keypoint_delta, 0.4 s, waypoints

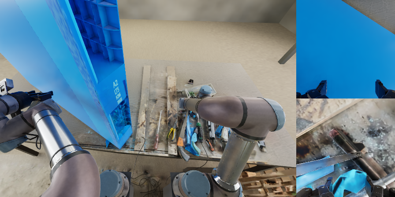R 412 956 599, 0 100 0, 59 0 81, 61. L -542 526 449, 2 56 83, -100 0 3, 87. Camera 990, 2 78 62, 100 -2 0

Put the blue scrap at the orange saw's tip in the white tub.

R579390641488500529514499472
